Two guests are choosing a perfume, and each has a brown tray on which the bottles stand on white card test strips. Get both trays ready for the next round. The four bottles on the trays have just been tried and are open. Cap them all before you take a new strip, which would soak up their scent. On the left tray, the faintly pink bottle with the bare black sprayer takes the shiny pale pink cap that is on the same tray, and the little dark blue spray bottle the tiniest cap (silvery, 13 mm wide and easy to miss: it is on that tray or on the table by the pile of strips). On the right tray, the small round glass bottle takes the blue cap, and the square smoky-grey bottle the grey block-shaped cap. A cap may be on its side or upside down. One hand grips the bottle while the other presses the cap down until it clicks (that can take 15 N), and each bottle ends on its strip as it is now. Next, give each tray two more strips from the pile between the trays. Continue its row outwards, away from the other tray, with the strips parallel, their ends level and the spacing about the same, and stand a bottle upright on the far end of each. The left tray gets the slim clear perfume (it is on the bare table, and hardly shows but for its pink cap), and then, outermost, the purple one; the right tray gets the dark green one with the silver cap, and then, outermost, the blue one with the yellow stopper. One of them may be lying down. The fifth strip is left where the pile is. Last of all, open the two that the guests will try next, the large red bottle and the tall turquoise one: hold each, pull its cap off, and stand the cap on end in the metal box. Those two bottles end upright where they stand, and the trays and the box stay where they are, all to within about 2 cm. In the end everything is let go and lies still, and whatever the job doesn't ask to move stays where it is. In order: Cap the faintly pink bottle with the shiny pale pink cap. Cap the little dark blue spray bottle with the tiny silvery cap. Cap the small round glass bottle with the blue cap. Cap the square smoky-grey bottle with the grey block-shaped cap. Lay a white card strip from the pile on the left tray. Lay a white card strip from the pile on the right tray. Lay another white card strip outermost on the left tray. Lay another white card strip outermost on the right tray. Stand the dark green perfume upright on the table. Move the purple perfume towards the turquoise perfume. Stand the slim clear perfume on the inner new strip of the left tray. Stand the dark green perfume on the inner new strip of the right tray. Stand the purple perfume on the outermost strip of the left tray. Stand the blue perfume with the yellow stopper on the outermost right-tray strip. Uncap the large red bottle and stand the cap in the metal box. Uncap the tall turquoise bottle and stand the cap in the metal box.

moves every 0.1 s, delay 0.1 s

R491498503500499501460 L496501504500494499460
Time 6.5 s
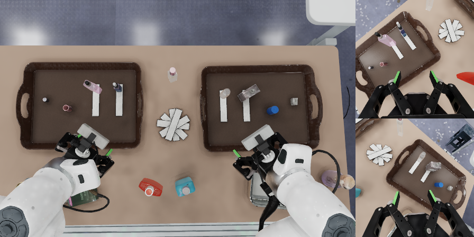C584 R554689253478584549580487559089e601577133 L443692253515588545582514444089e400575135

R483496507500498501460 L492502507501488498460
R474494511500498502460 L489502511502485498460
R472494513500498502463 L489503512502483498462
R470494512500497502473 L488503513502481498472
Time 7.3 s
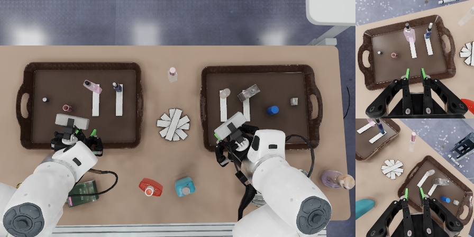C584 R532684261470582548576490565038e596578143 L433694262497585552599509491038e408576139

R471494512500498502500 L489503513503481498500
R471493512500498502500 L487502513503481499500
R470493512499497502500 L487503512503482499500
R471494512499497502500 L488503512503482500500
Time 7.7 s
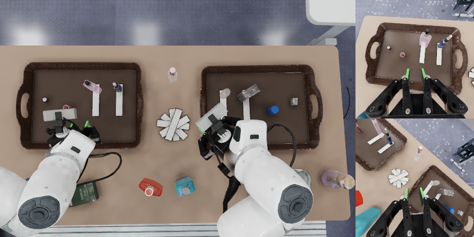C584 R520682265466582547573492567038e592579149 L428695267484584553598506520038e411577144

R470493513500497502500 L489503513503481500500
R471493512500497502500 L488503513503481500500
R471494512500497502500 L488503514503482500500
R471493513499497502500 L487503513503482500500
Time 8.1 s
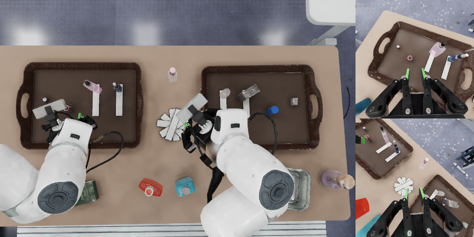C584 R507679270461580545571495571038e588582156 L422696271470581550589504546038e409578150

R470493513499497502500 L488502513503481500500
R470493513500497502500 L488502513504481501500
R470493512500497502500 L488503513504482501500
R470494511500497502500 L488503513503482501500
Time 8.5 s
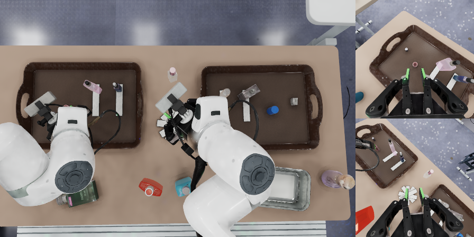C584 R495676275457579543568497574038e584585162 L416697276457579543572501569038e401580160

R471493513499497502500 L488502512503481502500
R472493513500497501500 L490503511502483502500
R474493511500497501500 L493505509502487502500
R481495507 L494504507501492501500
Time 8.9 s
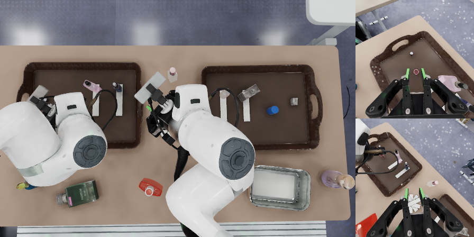C584 R483673280453578541564498577038e580588168 L412699280446577533553500585038e394583170

R486497506499499501500 L498501504501497501500
R489497506
R488497506500499501500
R490497505
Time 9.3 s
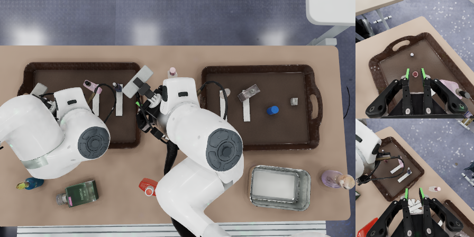C584 R478672282452578540563500577038e578591171 L411700281444577532550500586038e393585173

R492498504500499500500
R495499502
R495499502
R494498503500499501500
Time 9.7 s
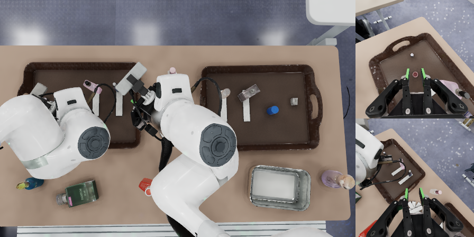C584 R476672283451578539563500578038e576592172 L411700281444576533550500586038e393585173

R493498504
R494499503
R497499501
R498499500
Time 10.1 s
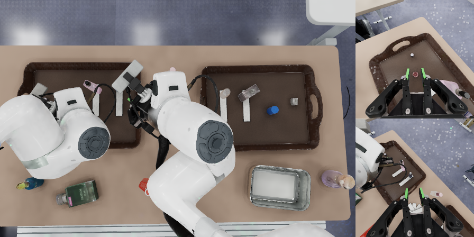C584 R473671284450577539562500579038e576593173 L411699281444576533550500586038e393585173

hold
hold
L502510500
L504520500
L504522500
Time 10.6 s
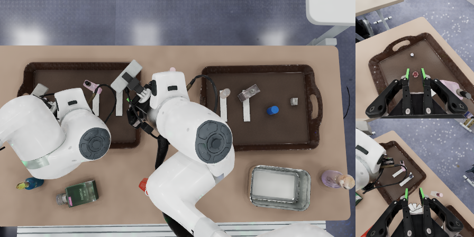C584 R473671284450577539562500579038e576593173 L412703281444576533550500586038e393586174

L501514502
L499507503
L501509501
L501507501500500499462
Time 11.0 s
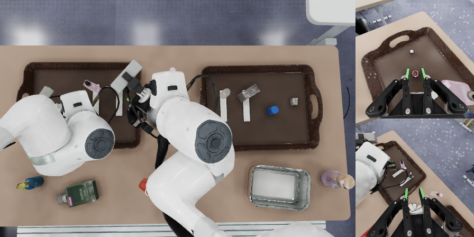C584 R473671284450577539562500579038e576593174 L412708281444576533550500586038e391588178

L500502501500500499462
L501499501500500500465
L500500500500500500475
L500501500500500500482
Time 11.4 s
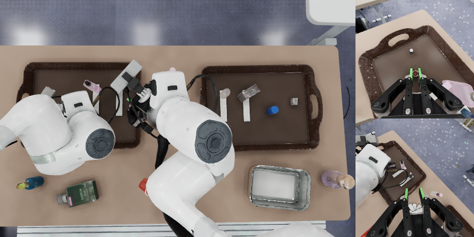C584 R473671284450577539562500579038e576593174 L412708281444576533550500586019e391589179

L500501500500500500482
L500501500500500500482
hold
L501497500
L501493500
L500488500498500497490
L498485500496500494490
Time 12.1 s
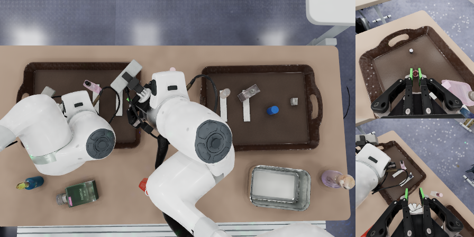C584 R473671284450577539562500579038e576593174 L412706281445577532550499586019e391588177

L496490500493500489490
L496497499491500486490
L497500499490500483490
L497498500490500483490
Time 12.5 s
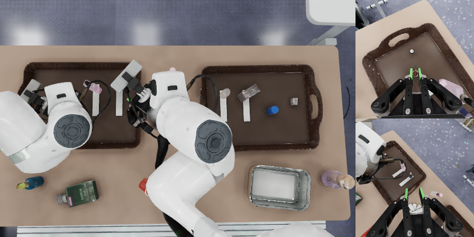C584 R473671284450577539562500579038e576593174 L410704281461589523550499587019e388586174

L498498499490501484490
L498500499490501484490
L498501499490500483490
L498500500490500483490
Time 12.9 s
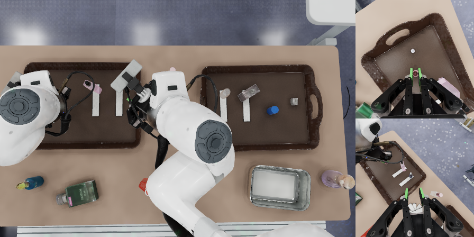C584 R473671284450577539562500579038e576593174 L409705281484598510549499587019e380588174

L499499500490501483490
L499499500490501483490
L498500499490501483490
L498500500490501484490
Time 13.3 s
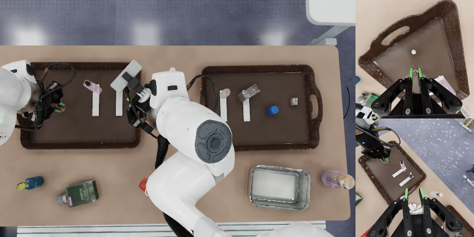C584 R473671284450577539562500579038e576593174 L407705281508600496550499587019e369594177

L499500500490500484490
L499499500490500483490
L498500500491501483490
L497501501491501483490
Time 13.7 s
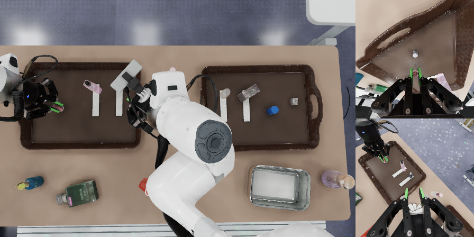C584 R473671284450577539562500579038e576593174 L406706281532593482549500587019e358603181

L498501501491501484490
L498502501491501485490
L500501501495500492490
L502499502
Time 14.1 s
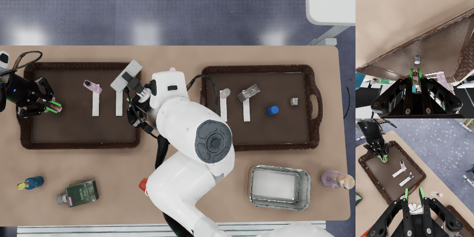C584 R473671284450577539562500579038e576593174 L405708281549583472549500587019e352612185

L503497500
L501498499
L500500499
hold
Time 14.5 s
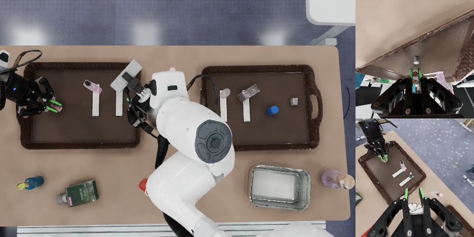C584 R473671284450577539562500579038e576593174 L405707281548583473549500587019e352613186

hold
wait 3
L501504500
L501509500
L501510501
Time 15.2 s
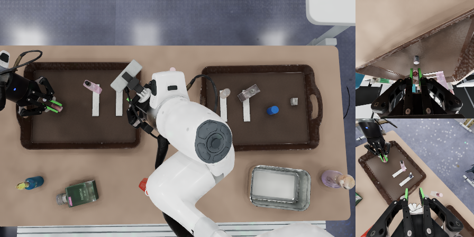C584 R473671284450577539562500579038e576593174 L406708280548583473550500587019e352613186

L501508501
L500503501
hold
L499501501500501500514
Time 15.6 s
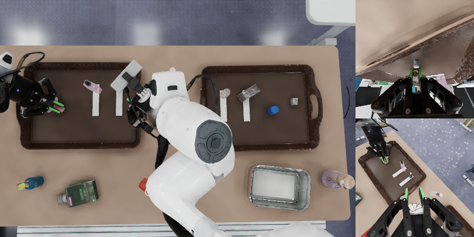C584 R473671284450577539562500579038e576593174 L406710281549583473549500587019e352614187

L499501501500501500514
L499501501500500500514
L500501500500500500506
hold
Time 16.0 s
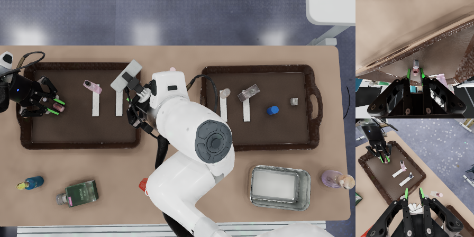C584 R473671284450577539562500579038e576593174 L406710281548583473550500587032e352614187

hold
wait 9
L500485500
L500471500
L499473499502500505507
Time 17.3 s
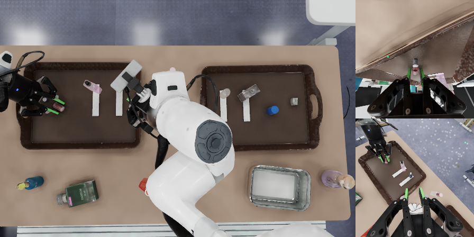C584 R473671284450577539562500579038e576593174 L406705281549583473550499587032e353611186

L499487499505500510507
L502500499508500514505
L500501499509500516500
L498499498509500517500
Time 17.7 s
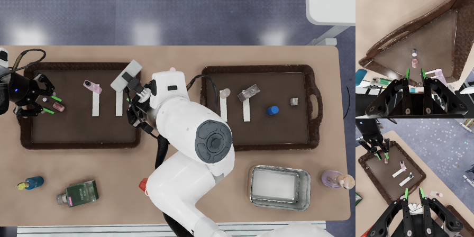C584 R473671284450577539562500579038e576593174 L406702281532593482550499586039e360602181

L499500498509499517500
L499501499510499517500
L499501500510500517500
L498500500510500517500
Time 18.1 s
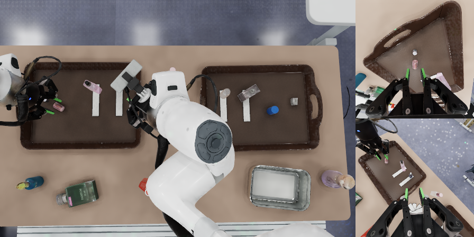C584 R473671284450577539562500579038e576593174 L406702281508600496551500586038e372591175

L498501501510499517500
L498501500510499517500
L498500501510500517500
L497499501510500517500
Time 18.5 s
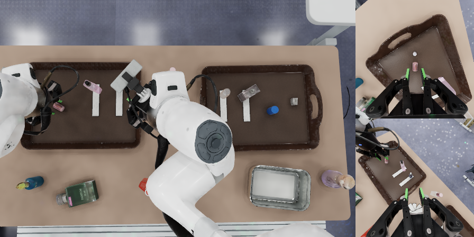C584 R473671284450577539562500579038e576593174 L406702281484598510551500586038e383586171

L497499501510499517500
L497499501510499517500
L498498502510499517500
L497498501510499517500
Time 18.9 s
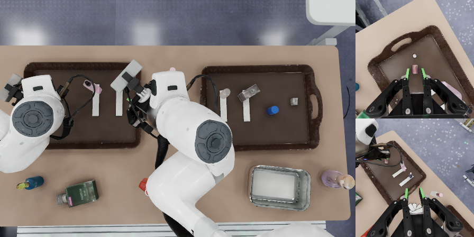C584 R473671284450577539562500579038e576593174 L405702281461589523551500586038e391584170

L497497501510500517500
L497497501510500517500
L497497501511499517500
L498498502506499510500
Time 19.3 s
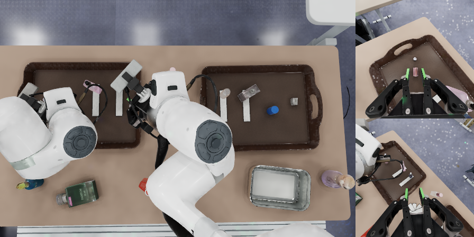C584 R473671284450577539562500579038e576593174 L405701281441573535551500586038e395584171

L499500502502499503500
L495497503
L498498502
hold
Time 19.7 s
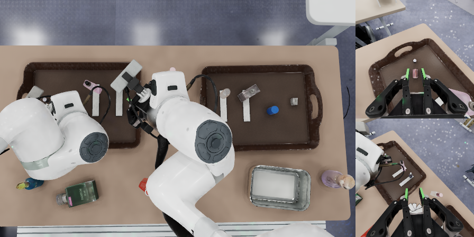C584 R473671284450577539562500579038e576593174 L405701282439571536550500586038e396585173

L499498500
L499498500
hold
hold
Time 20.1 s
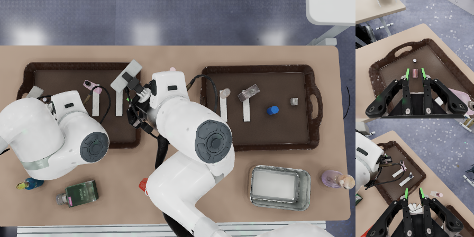C584 R473671284450577539562500579038e576593174 L405701282439571536550500587038e396585173

hold
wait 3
L498510502
L496519503500501499500
L497521504
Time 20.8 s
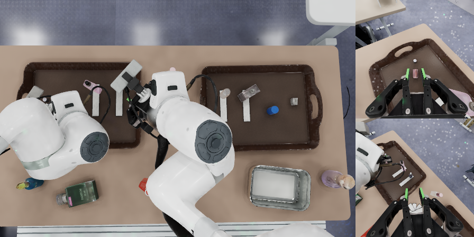C584 R473671284450577539562500579038e576593174 L404704282439571535550500586038e396585174

L499514503
L502508502
L502509501
L500507501500500500462
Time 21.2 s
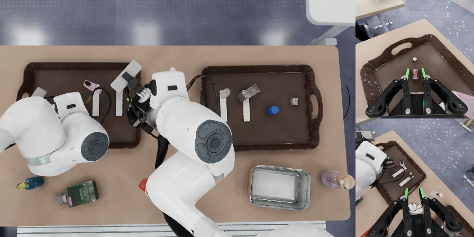C584 R473671284450577539562500579038e576593174 L404709282439571536551500586038e394587177

L499502502500500500462
L501500501500500500465
L501501500500500500475
L501501500500500500483
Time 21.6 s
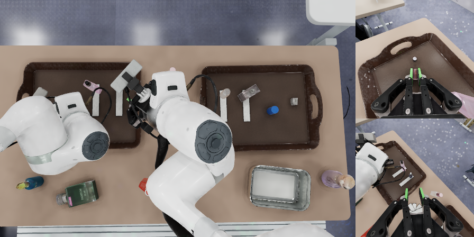C584 R473671284450577539562500579038e576593174 L404709282439571536551500586018e394588178

L500501500500500500483
L500501500500500500483
hold
L500497500
L500493500
L502486501498500497490
L505480502497500494490
L508479505494500488490
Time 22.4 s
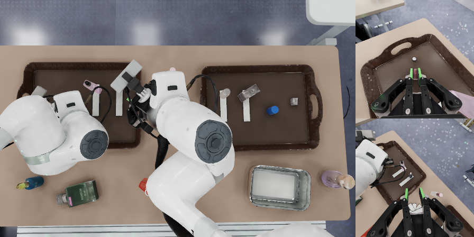C584 R473671284450577539562500579038e576593174 L405705283442574534551499586018e394587176

L511482505491500485490
R493503502500499500500 L512483506489500483490
R486507504500498500500 L513483506490501484490
R477512507501497501500 L514483505490501484490
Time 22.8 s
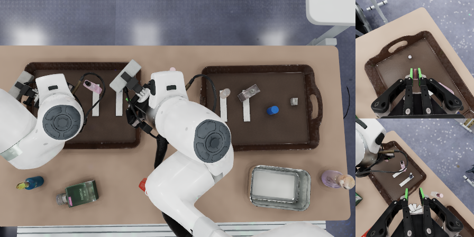C584 R470672284450577538561500579038e574595175 L410698286461589523550500586018e392585173

R474514509501497501500 L513483505490500484490
R472513509501497501500 L513484506490500483490
R472512509501497501500 L514485506490501483490
R472512509500497501500 L513484506491501483490
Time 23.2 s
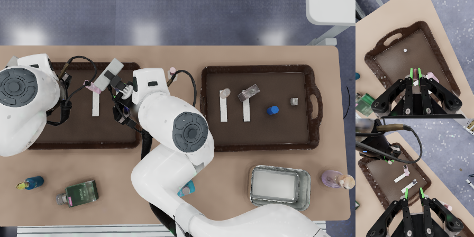C584 R459678288447576537557500582038e568603181 L415692288484598510550500586018e388586174

R473513509500497501500 L513482506491500483490
R472513509501497501500 L513482506490500484490
R473512509501497501500 L514483507490501484490
R472513509500497501500 L514484508490501483490
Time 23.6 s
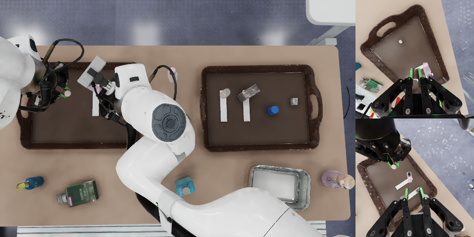C584 R448684291444575535554500584038e561613187 L421685290508600496550500586018e382591180

R473512510500497501500 L513484507491500483490
R484507506 L507490504495500491490
R491508503 L509491505495501491490
R494511503500499500500 L514490505492501487490
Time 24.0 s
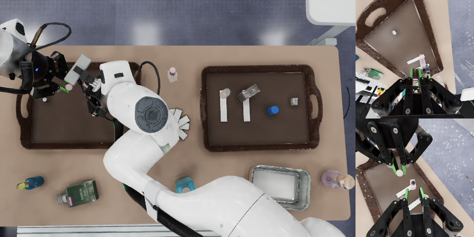C584 R440688293442574534552501586038e556623190 L425681292525596486550500586018e376598186

R494510503 L507492506494500489490
R496504502 L504499507495500490490
R500496500 L513497504494500488490
R501497499 L510497505494500490490
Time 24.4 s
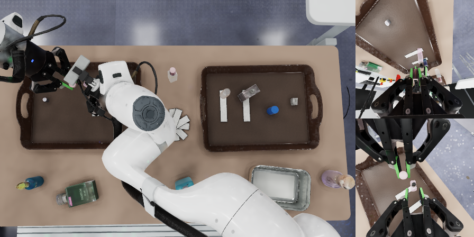C584 R439690294442574534551501586038e555626191 L430679293543587476550499587018e374604192

R501502500 L503501507495500492490
L507497504496501492490
L509497505495501490490
L504501505497500493490
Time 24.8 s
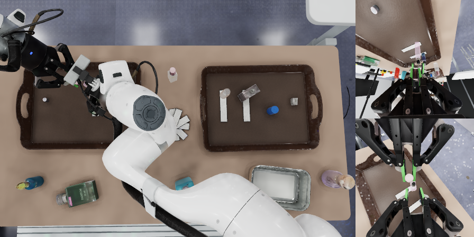C584 R439691294442574534551501586038e555625191 L432680295553579469550500586018e372612198

L504501504497500495490
L506499503497500495490
L506502504496500493490
L503503505497500494490
